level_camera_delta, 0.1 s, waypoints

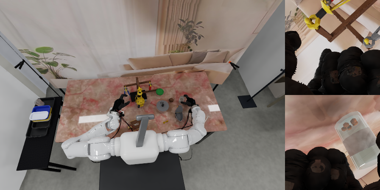R 403 1388 745, -78 47 41, -46 0 -89, 63, tips -9 -107 205, -6 -188 204, 8 -122 130, 21 -120 123, 32 -118 111. L -144 1119 614, 91 -5 42, -42 0 91, 48, tips -17 113 192, -15 175 195, -1 122 125, 9 123 120, 18 125 101. Camera 1426, -1 86 51, 100 2 0

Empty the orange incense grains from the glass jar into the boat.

R486506510500500500467t509494499i507510498m500500500 L500501500500500500503t500500500i500500500
